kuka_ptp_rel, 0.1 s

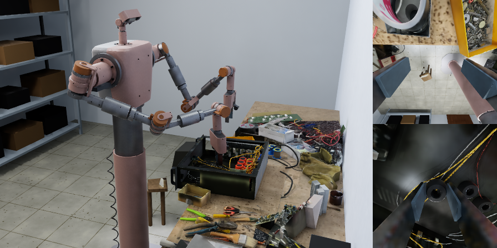R joints 158 -106 -145 -40 44 93 11, 505 10 43, 6 4 -100, 57 -82 0, 31. L joints -115 -86 103 -109 -14 132 -19, 456 405 139, 0 -2 -100, -1 -100 2, 78. Camera 941 -1678 879, -32 88 -34, 94 34 0

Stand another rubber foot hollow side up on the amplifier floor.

R: PTP_REL {A1 0.96, A2 -0.33, A3 -0.51, A4 2.07, A5 1.02, A6 -0.81, A7 -3.25}
R: GRIP(18.2)
